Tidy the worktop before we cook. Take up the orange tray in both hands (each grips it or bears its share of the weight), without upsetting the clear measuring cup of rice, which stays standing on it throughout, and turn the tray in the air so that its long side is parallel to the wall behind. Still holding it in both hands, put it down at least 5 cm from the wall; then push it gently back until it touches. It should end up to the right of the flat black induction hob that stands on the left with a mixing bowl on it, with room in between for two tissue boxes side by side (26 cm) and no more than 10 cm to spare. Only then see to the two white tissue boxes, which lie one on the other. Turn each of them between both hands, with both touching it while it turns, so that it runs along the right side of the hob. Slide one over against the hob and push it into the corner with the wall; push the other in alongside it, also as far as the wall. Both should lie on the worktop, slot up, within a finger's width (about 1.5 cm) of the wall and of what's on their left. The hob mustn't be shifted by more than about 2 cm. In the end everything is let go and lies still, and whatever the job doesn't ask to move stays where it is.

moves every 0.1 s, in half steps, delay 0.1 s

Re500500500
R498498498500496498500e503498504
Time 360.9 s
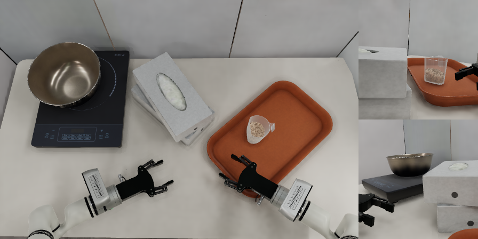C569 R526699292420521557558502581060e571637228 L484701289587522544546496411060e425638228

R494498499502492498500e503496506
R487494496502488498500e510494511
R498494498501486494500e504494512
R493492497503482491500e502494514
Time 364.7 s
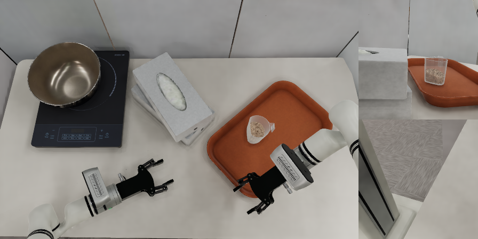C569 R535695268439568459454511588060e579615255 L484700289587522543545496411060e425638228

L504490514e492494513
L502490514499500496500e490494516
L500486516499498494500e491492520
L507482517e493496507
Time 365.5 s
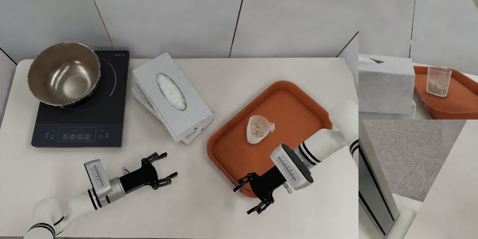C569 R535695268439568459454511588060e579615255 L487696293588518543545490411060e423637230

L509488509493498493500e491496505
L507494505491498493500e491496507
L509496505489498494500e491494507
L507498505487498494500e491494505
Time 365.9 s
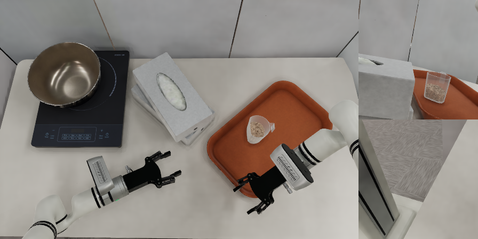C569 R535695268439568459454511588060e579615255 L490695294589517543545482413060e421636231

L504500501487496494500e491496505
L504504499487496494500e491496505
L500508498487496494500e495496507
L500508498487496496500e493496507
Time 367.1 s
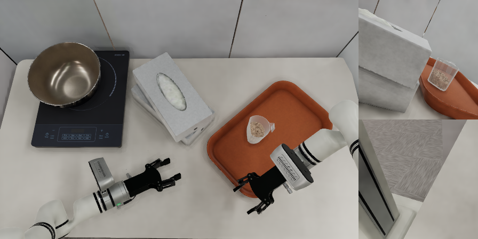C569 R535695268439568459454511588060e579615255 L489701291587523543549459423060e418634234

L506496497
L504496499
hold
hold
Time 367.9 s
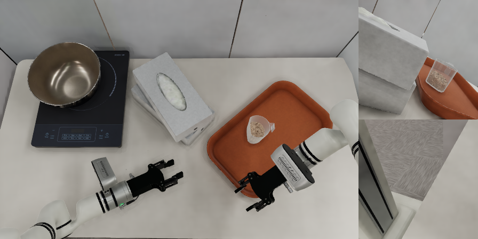C569 R536695268440569461452508587039e582615253 L491700291587523543549456425039e415633234

R574498548543492489495 L505504507467484509495
R593496557553490488500 L507502507459480510500
R602496561558488485500 L508506511456478515500
R605496563558490485500 L515504508453478513500
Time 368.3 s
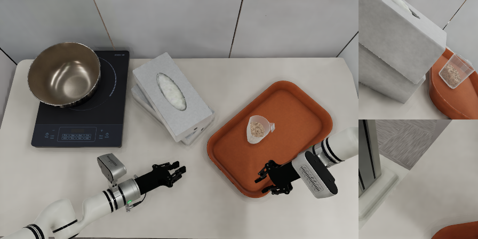C569 R550694279447583482445482581026e595614242 L495700292580540545560442445026e404627233

R604498561556492485500 L518504509451478513500
R604502559548498485500 L523500507451478511500
R602506558540504484500 L525498506453480511500
R598512560532512483500 L533498505461476512500
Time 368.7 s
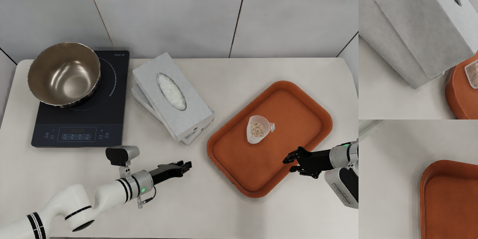C569 R573694294458589518437457565026e605612229 L499701295566565538573434485026e405625237

R596516560526520482500 L542494508470472513500
R596518560524522482500 L553498502478464513500e593550498
R594520559524522484500 L558496507487460518500e616546503
R583520552520520487500 L564488509498466516500
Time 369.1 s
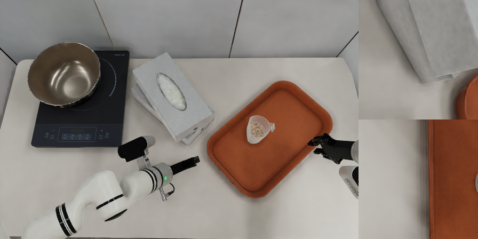C569 R591696306471588537440453565026e606613225 L504701298549577540580442514026e417631239

R574518548518518487500 L560490507500468514500
R552512537513514492500 L543494504500476510500e584498520
R530508526510510497500 L536490499501488506500e551486531
R510502515506504499500 L513494506503496506500
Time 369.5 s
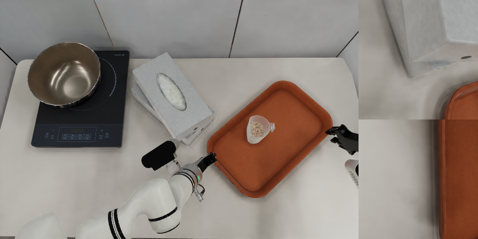C569 R606699315484585550444451566026e604615225 L514700299532581548580449533026e437635241

R501502504 L506498501
hold
hold
hold
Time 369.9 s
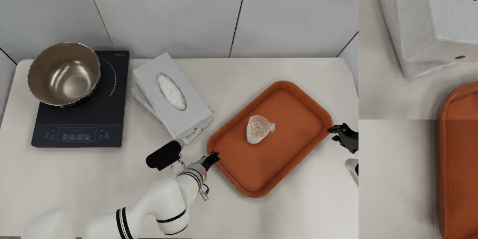C569 R607700316484585551444450566026e604616225 L515700300531581549580450533026e440634242

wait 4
R499514504 L503514504
R497530507 L503530508
R495522505 L505520503
R493518507 L509514505e499482531
R498518510 L509518509e500476538
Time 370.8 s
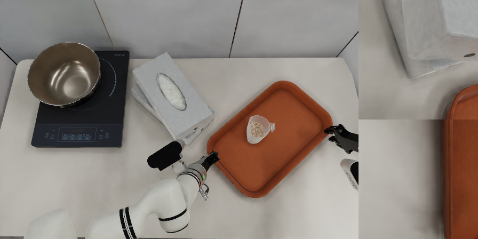C569 R606704317484584551444450566026e602617227 L515704300530582549580450534026e441634242

R495520509 L503512518
R495514509 L504510512
R495512507 L505510505
R495510507 L507508503e504480526
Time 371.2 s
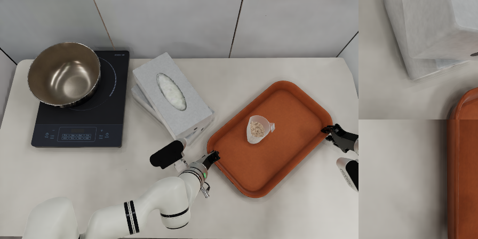C569 R606707318484584551444450566026e599618231 L516708302530582549580450533026e442631247

R497510507 L507508505e505476532
R497510507 L504504516
R497510507 L504506512
R497506505 L507504503
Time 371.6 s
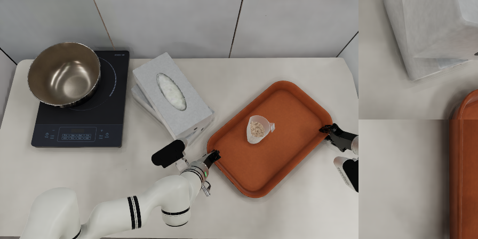C569 R605710319484584551444450566026e598619233 L516710303530582549580450533026e443628251

L506500499e502490512
Le500490512
L501496504
hold
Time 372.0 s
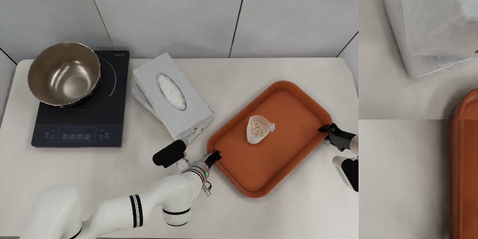C569 R605710320484584551444450566026e597619234 L517710303530582549580450533026e443627252

hold
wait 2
R500500500500500500475 L500500500500500500474
R500500500500500500475 L500500500500500500474
R500500500500500500487 L500500500500500500487
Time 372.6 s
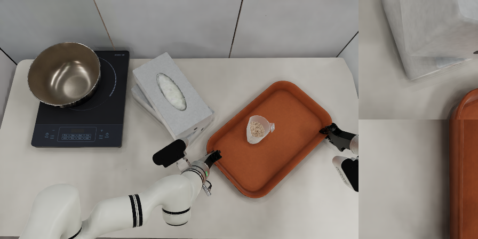C569 R605710320484584551444449566011e597619234 L517710303531581549580450533012e443627252

R502500498498500498493 L498502500500500500491
R500500498498500498493 L498502500500500500491
R502500500500500500493 L498500500500500500491
hold
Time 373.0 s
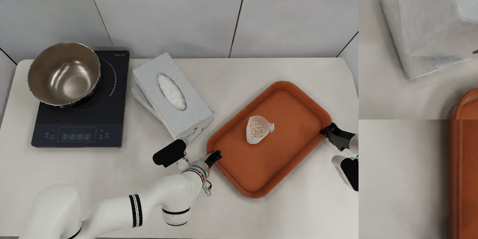C569 R605710320484585551444450566008e597619234 L518710303531581549580450533011e443627252

hold
hold
hold
R500494498 L498496500
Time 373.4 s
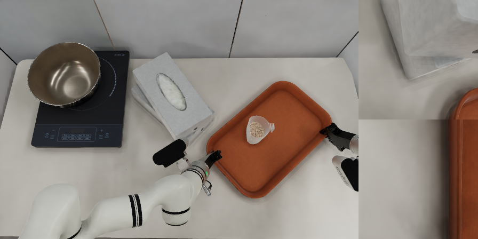C569 R605710320484585551444450566008e597619234 L518710303531581549580450533011e443627252

R500490498 L498490498
R502476498 L500478498
R504466497 L502468498e494476527
R506462497 L502462498e495470533
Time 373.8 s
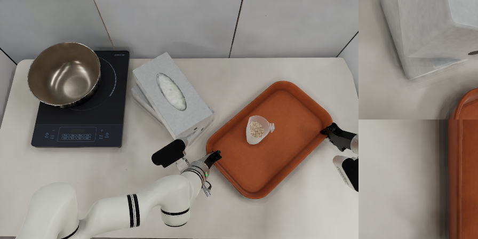C569 R604706319484585550444450566008e600618231 L517706302531582549580450534011e442625254

R506462497 L500460502
R506470499 L502470502
R506480499 L502480500
R504490499 L500490502
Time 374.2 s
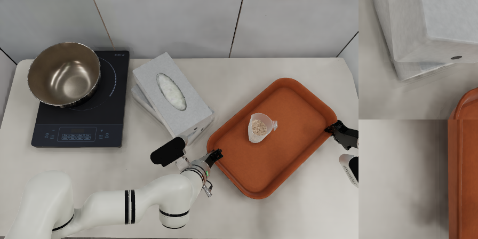C569 R604701318484585551444450566008e602616228 L517701302531582549580450533011e441622257

R504494501 L500496502e504486512
R504496501 L500496502e504488512
R504496501 L501494506
R504496501 L501496504
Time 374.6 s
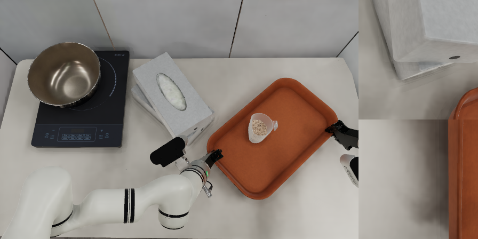C569 R604701318484585550444450566008e603616228 L517700301531582549580450533011e441621259

R502498502 L501498504
hold
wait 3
R503500491500504500493 L500500500500502500491
R506498483500506500493 L500500502500506500491
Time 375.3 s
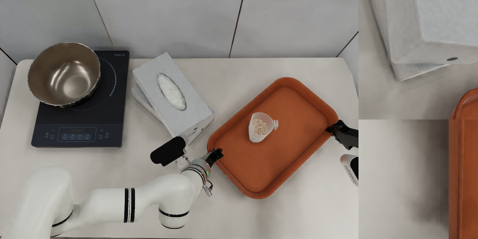C569 R605700318484585551445450566008e603616226 L517700302531581549580450532011e441620259

R508500462500512500493 L500500502500512502491
R510500448500518500493 L501498504502518502491
R510500434500520500493 L505498503502520500491e483472523
R510498430500522498493 L505498505500522500491e483468525
